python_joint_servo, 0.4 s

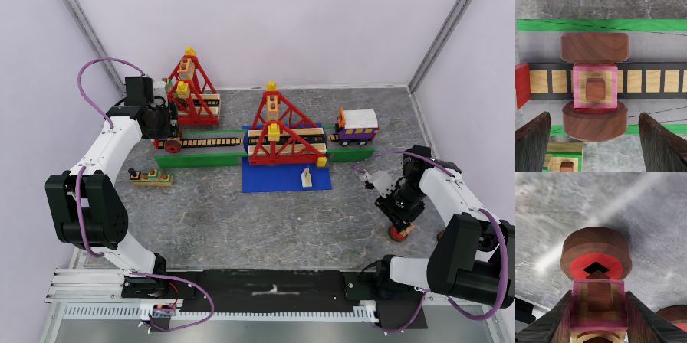R joints -14 77 44 -59 1 -54, 161 -374 56, -3 0 -100, 66 -75 -2, 31. L joints 1 96 78 -33 0 -1, 424 311 149, 62 1 -79, 2 -100 1, 55. Camera -110 4 850, 49 3 -87, 1 -100 -3
right.servo_j([-0.239, 1.346, 0.775, -1.027, 0.009, -0.943])
right.gripper.move(0.031)
left.servo_j([0.019, 1.673, 1.362, -0.585, 0.006, -0.015])
left.gripper.move(0.055)

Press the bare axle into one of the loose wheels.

right.servo_j([-0.238, 1.349, 0.767, -1.014, 0.009, -0.953])
right.gripper.move(0.017)
